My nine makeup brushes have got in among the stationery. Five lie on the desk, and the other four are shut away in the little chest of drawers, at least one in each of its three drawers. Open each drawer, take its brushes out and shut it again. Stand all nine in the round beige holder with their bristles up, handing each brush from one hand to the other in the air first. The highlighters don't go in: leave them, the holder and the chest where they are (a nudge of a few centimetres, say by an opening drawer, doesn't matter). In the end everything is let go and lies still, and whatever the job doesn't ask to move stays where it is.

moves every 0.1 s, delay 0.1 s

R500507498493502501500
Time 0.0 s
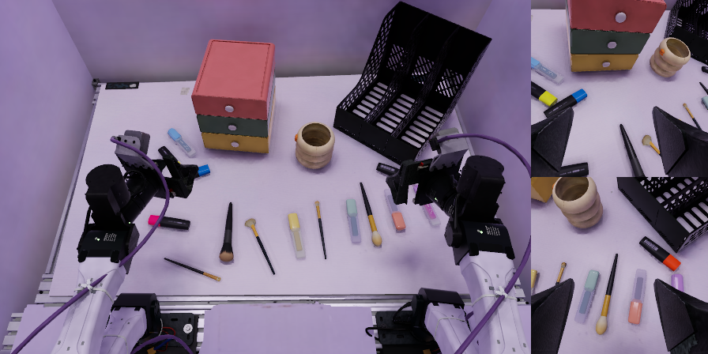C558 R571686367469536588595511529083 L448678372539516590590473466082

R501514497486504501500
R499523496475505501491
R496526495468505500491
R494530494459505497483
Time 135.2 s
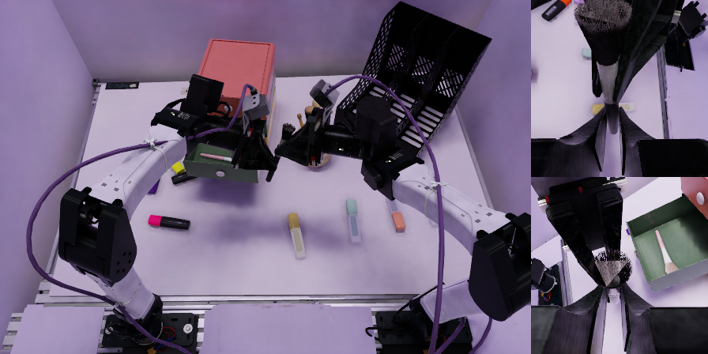C558 R501667373405509530531539587012 L501678369594534491502469405012

R498493504502501501489
R498492504 L500500500499500500525
R498492504 L500500500499500500525
R498492504 L500500500499500500522
R498492504502502501490
R498492504502502501490
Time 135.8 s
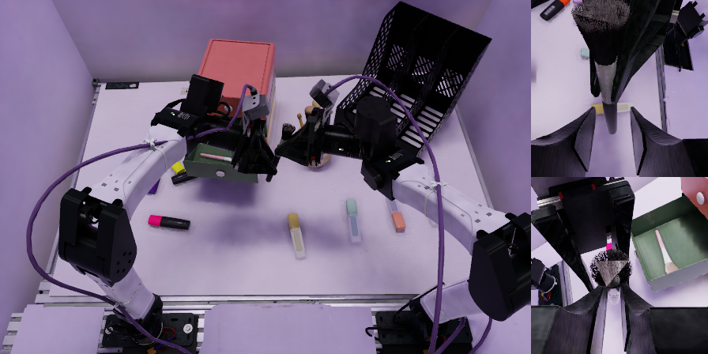C558 R501667373405509530531539587012 L501678368594533491502468405035

R498492504
R498492504
R509493509500508498490 L493500499499501501500
R519495515498514495490 L486500497498501502500
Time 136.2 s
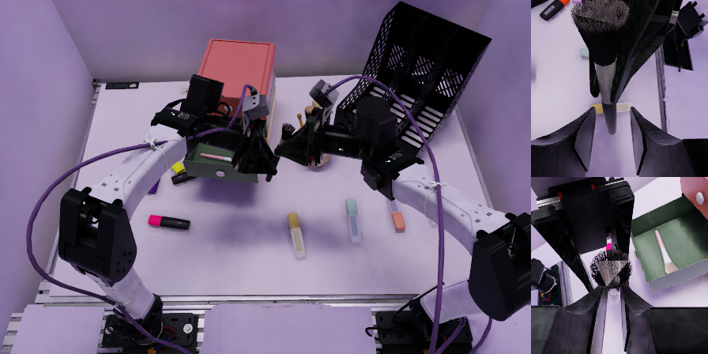C558 R501667373405509530532539586012 L501678368594534491502468405035

R538492526496525491490 L473505503502499508500
R555486533497533488490 L463508512506497514500
R576474546500544484490 L451510523514497524500
R588469551501550480490 L442518531518498534500
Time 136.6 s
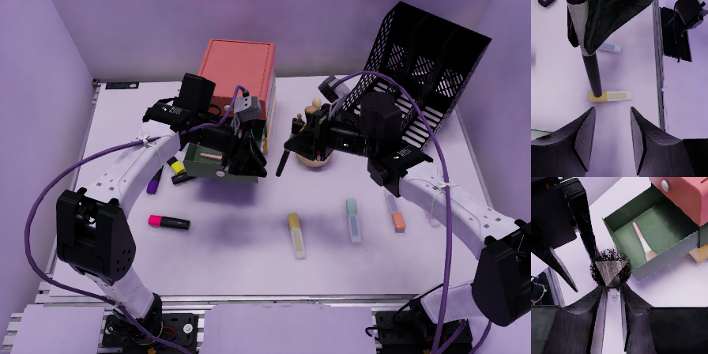C558 R509667380414519547551542576012 L495678368592539491504469405035

R581478558500551476490 L435526539523502545500
R573491563498551472490 L430531542525507554500
R551511566496545470490 L432530544525514558500
R535529569495540469490 L433526545524519560500
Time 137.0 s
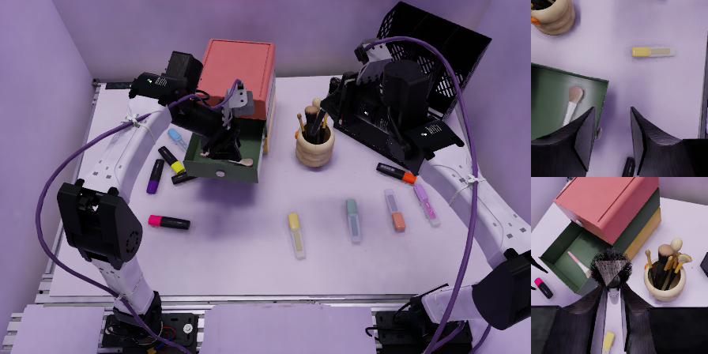C558 R528656397448528581585528545012 L480680380573568504510495401035

R515540560496530474490 L441526542518521555500
R504536552500521479490 L448526537513521551500
R503530536502513486490 L461529528506518541500
R503523526504507492490 L470530523502514532500
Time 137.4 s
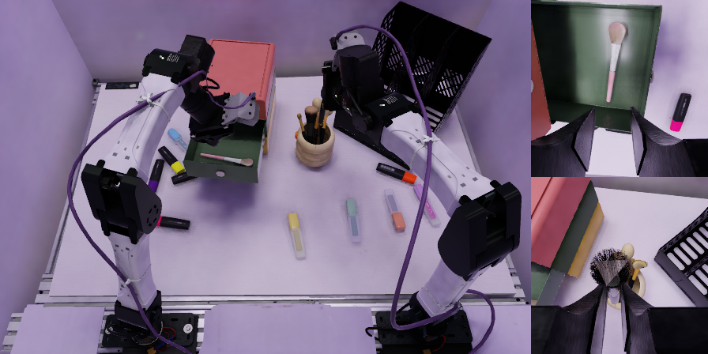C558 R529671415478544587598508520012 L467686394538592510489515402035

R504512516505504496490 L480532514498509522500
R503508510504502498490 L487533509496505515500
R504505507503502498490 L492526505496503510500
R504504506503502498490 L494523503496502508500
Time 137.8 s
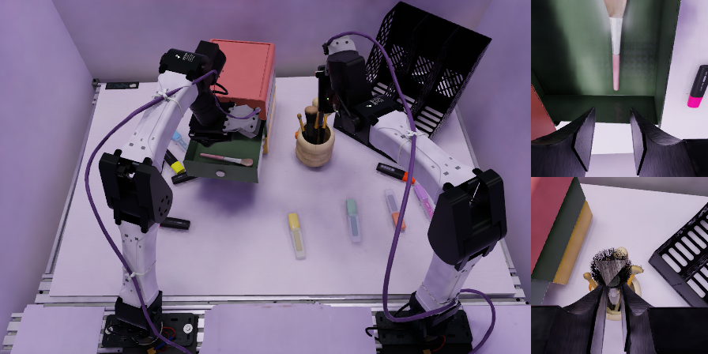C558 R529677419483545588598505517012 L463693397522597506478511403035

R503499505503502498490 L495519503497501506500
R502496504503502499490 L495516503498501506500
R502495504503501499490 L499508504500501504500
R502495504503501499490 L502501506502501501500
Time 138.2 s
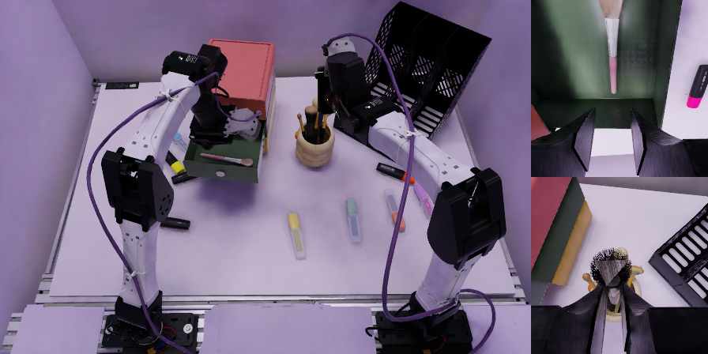C558 R529678419483544588598505517012 L462696397521598504478509403035

R502495504503501499490 L502501505
R502495504503501499490 L502502505
R502495504503501499490 L502502505
R502495504503501499490 L501502504
R502495504 L501502503
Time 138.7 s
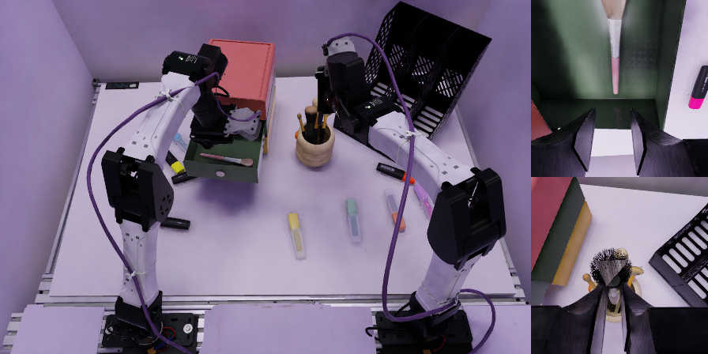C558 R529677420483544588598505517012 L463696398521598505478509403035

R502497503 L501502503
R502498502 L501502503
R501499501 L501502503
L501502503
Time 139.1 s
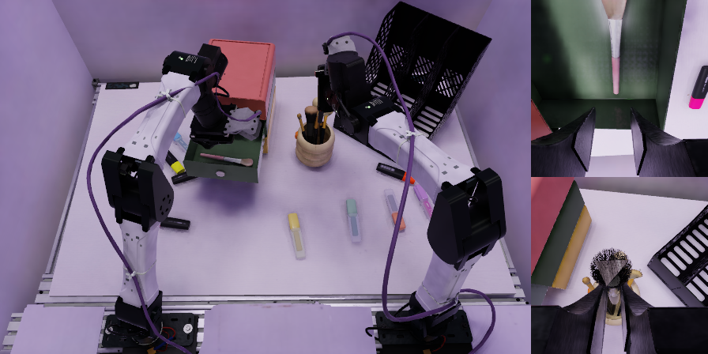C558 R529677420483542589599504516012 L463696398522598505478510403035

L501502503
L501502503
L501502503
L501502503
L501502503
L501502503
L501502503
L500502503
L500502503
R499503502501500501490 L500509504499501503500
R498506504502500502490 L499517505498501505500
R498516505503500502490 L500527506496501506500
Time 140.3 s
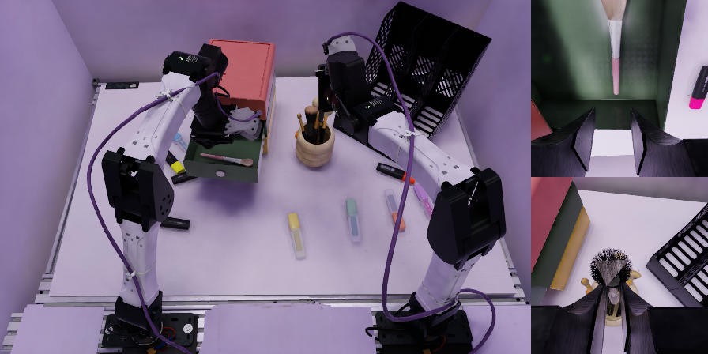C558 R530676421484541590599504516012 L463696398522598505477510403035

R499528503 L500537506493501506500
R500538501 L499542507493501506500
R502540500 L498544507494501506500
R503538498 L497536505497501505500
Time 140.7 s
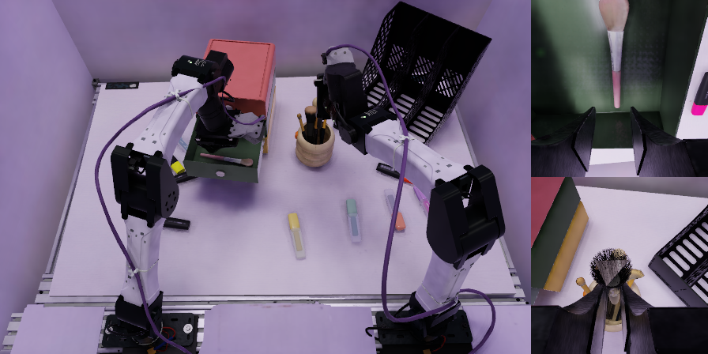C558 R530685421484541590599504516012 L464704399520598499477504403035

R504535497 L497528504499501504500
R504531497502499502490 L497521503501500503500
R504527498501499502490 L497516503502500503500
R504522499 L497513502502500503500
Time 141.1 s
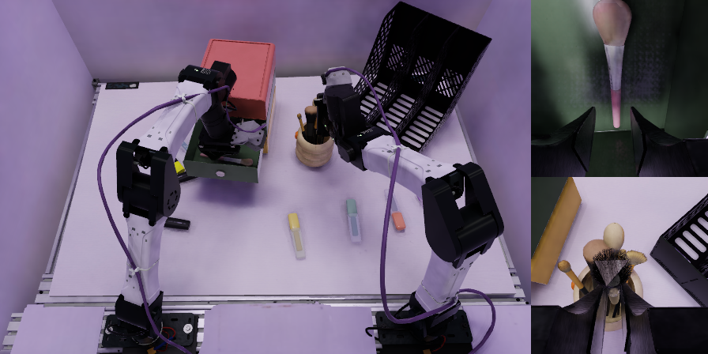C558 R531697419484542589599503516012 L464712399519598496476501403035

R503520498500500501490 L497508502502500503500
R502517497 L496505501502501503500
R502514497499500500490 L496506500501500503500
R504509498 L496506500501500503465
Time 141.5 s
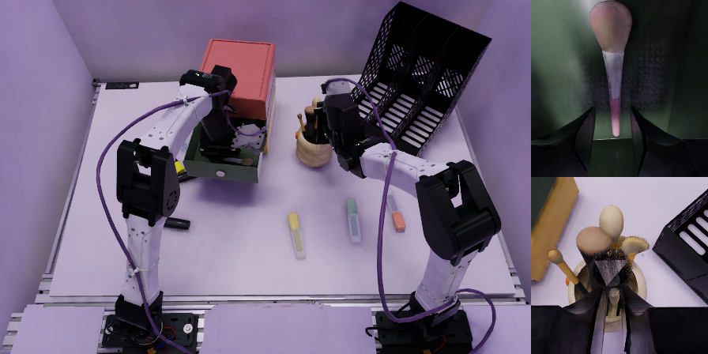C558 R531703418484541590599504516012 L464714399519598497476502403035

R504506499 L496506500501500503465
R504505499 L496506500501501504477
R504505499 L496506501501501503493
R504506498 L496506501500501504493
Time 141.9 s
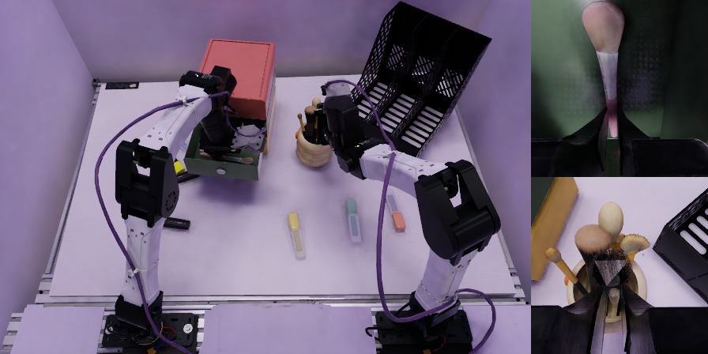C558 R531704418484541590599504516012 L464714399519598497477502403009

R504505498 L496506501500501504493
R504505498498500500516 L496507500500500503493
R504504498498500500516 L497507500499500503493
R504504498498500500515 L497507500499500503493
R504504498 L497507500499500503493
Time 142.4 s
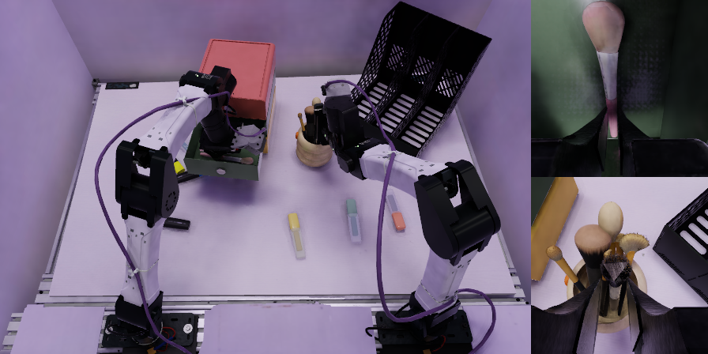C558 R531704418484541590599504516026 L464714399519598497477502403009

R506501494 L495498497498500504493
R508498489497501499500 L494489495498501504493
R509495481496501499500 L494477494499501504493
R510490473496502499500 L494467495501501503493
